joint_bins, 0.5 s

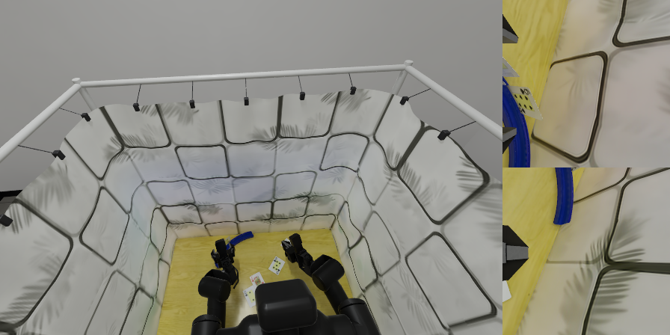R joints 4 -20 12 -138 -26 66 -6, 435 -111 180, 76 35 -55, 43 -90 0, 0. L joints 7 6 -4 -136 34 62 45, 449 222 174, 80 21 -56, 26 -96 1, 81. Camera -64 75 1297, 70 -4 -72, -9 -100 -3

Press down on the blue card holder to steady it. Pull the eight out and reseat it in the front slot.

90 129 164 178 138 102 148 0 130 128 103 152 130 80 177 194
